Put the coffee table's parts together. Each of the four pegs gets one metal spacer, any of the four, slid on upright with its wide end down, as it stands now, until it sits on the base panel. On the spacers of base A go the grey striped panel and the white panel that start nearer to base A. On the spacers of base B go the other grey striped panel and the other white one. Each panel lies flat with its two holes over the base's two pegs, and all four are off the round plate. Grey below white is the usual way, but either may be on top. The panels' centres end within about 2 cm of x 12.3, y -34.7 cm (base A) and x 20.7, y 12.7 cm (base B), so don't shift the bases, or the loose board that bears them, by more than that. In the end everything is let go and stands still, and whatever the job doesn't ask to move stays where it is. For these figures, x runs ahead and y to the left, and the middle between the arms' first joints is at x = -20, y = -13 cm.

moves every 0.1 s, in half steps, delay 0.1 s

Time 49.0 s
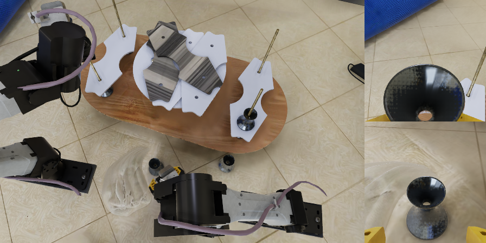C566 R486702296451541577584501554055 L431619368473523593596496529020

R499504503 L500500506
R501504502 L501498504
R501504502 L501496504
R501504502 L501496504
R501504502 L501496504
R501504502 L501496502
L503496501
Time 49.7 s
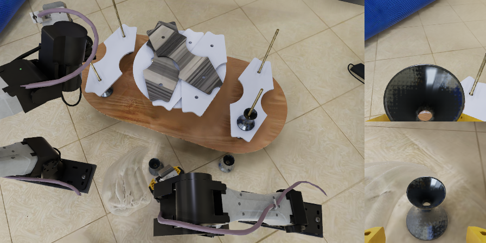C566 R486702296450542576584501554055 L431619369472523593596496529020

L501496502
L501496502
L501496502
L503496501
L501496502
L503496501
L503496501
L501496502
L501496502
L503496501
L503496501
L501496502
L501496502
L503496501
L503498503
L504500505497500499500
L504500505
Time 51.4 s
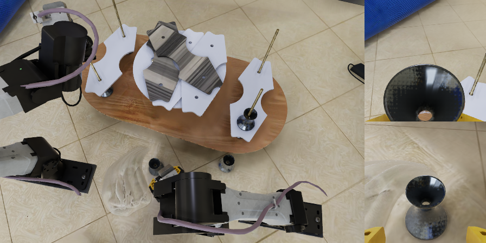C566 R486702296450542576584501554055 L431620369472524593596497529020

L504498505
L503492503
L501490504
L501490504
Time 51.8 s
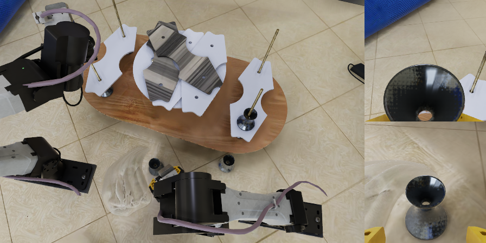C566 R486702296450542576584501554055 L431621369472525593596497529020

L501490504
L503490501
L501490502
L501490502
L501490502
L501490502
L501490502
L503490501
L503490501
L503494501
L501496502
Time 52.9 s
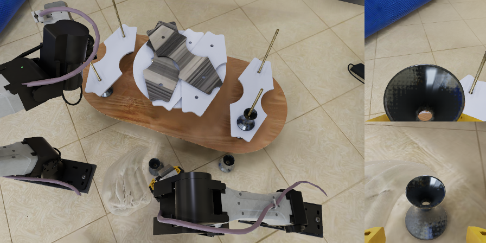C566 R486702296450542576584501554055 L431620369472525593595496529020

L501496502
L501496502
L503496501
L503496501
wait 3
L503504501
L503508503499500503500
L503514503495500504500
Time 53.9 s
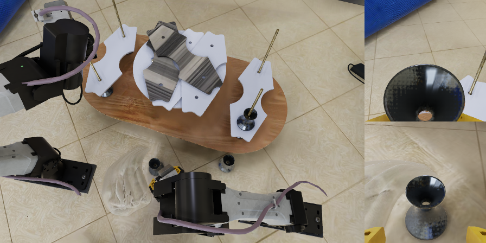C566 R486702296450542576584501554055 L431620370472525593595497530020

L504516505495500504500
L504514505495500504500
L503514503497500503500
L503512503497500503500
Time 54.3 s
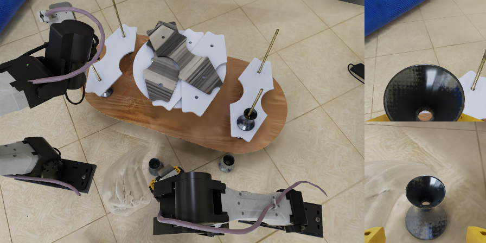C566 R486702296450542576584501554055 L432623370472527592596500530020

L503514503495500504500
L503512503
L503506501
hold
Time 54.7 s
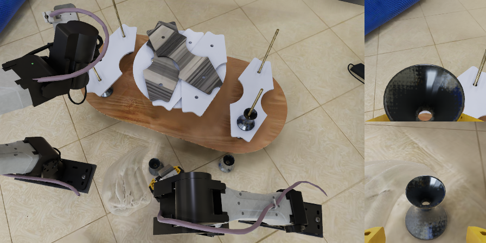C566 R486702296450542576584501554055 L432624371471528591596503530020

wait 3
R490514514 L499518498504500499500
R480530526 L497536497505502496500
R475540532 L495566493
R474538528 L495588493
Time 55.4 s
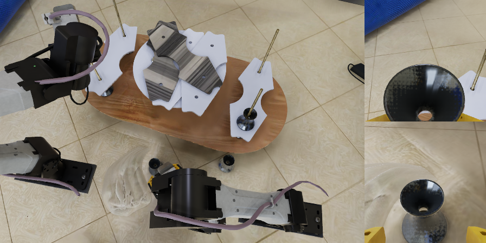C566 R484705300451541577585502553055 L433625371471525592595498530020

R476532521499494496500 L495602493496502506500
R477530519499494498500 L497610492492502507500
R478526514499494498500 L497612492492504507500
R481524513499494498500 L497608491492504507500
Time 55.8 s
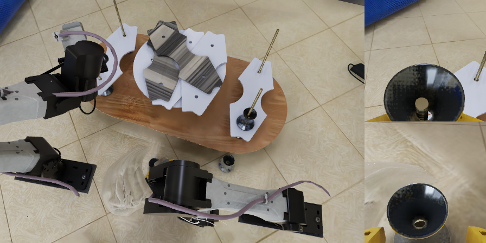C566 R481711305452542577585501553055 L433639372471524593595496531020

R485514505 L494600489492504507500
R490508502 L496592489492504507500
R492504496 L493564488491504505500
R493502498 L493558488491504505500
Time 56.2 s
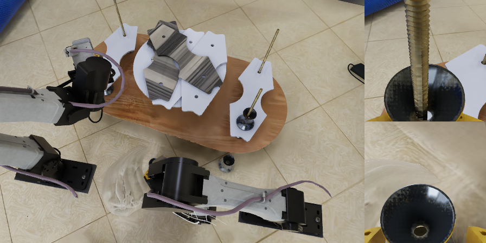C566 R480713306451542576584501554055 L433652372471525592595498531020

R495502498 L494552489495504504500
R495502498 L493550488493504505500
R495502498 L493548486491504505500
R495502498 L493542488495504504500
